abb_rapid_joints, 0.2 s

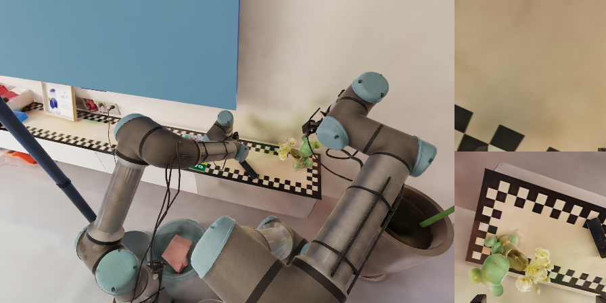R joints 45 -126 112 -95 -71 -42, 374 -366 405, 47 1 -88, -1 100 0, 87. L joints 50 -48 85 -146 -75 -48, 726 -37 36, 41 0 -91, -17 98 -7, 87. Camera -232 -19 951, 70 -2 -72, -3 -100 0
T_ROB_R: MoveAbsJ [45.1,-126.5,111.5,-95.4,-70.8,-42.0], vmax, fine, tool0;
T_ROB_R: g_MoveTo 87.0;
T_ROB_L: MoveAbsJ [50.0,-48.1,84.7,-145.6,-74.8,-47.7], vmax, fine, tool0;
T_ROB_L: g_MoveTo 86.7;

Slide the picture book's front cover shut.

T_ROB_R: g_MoveTo 87.6;
T_ROB_L: MoveAbsJ [55.3,-45.6,86.4,-159.0,-67.3,-32.6], vmax, fine, tool0;
T_ROB_L: g_MoveTo 87.4;
